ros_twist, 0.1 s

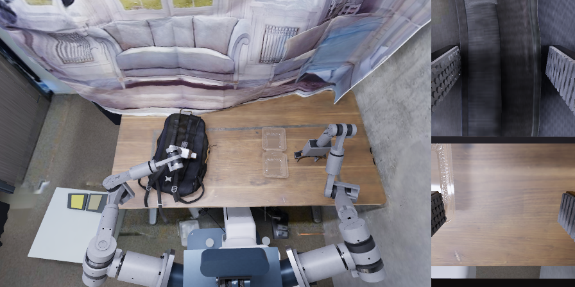R 451 -421 139, 0 0 -100, -2 -100 0, 81. L 533 196 75, 34 -7 -94, -27 -96 -3, 66. Camera 6 36 1322, 42 0 -91, -3 -100 -1

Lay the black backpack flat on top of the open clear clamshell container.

right_twist: {linear: {x: 0.000, y: 0.000, z: 0.000}, angular: {x: 0.00, y: 0.00, z: 0.00}}
right_gripper: {position: 0.081}
left_twist: {linear: {x: -0.001, y: 0.000, z: 0.006}, angular: {x: -0.02, y: 0.00, z: 0.03}}
left_gripper: {position: 0.054}
